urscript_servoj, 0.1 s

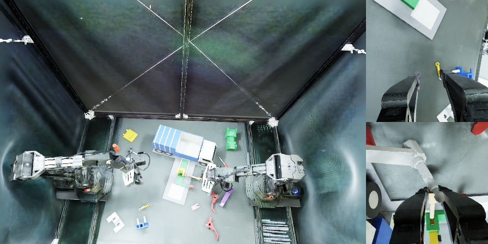R joints -5 3 41 -3 30 -166, 36 -123 34, 5 24 -97, -96 27 2, 11. L joints 14 -32 53 -30 41 9, -5 191 159, -22 -56 -80, -87 -25 42, 28. Camera -218 11 1257, 44 -2 -90, 3 -100 3
servoj([-0.0914, 0.0585, 0.7235, -0.0607, 0.5309, -2.8902]) # right
rq_move(211) # right
servoj([0.2424, -0.5651, 0.9264, -0.5269, 0.7220, 0.1563]) # left
rq_move(142) # left

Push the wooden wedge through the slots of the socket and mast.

servoj([-0.0941, 0.0690, 0.6901, -0.0574, 0.5415, -2.9019]) # right
rq_move(255) # right
rq_move(139) # left
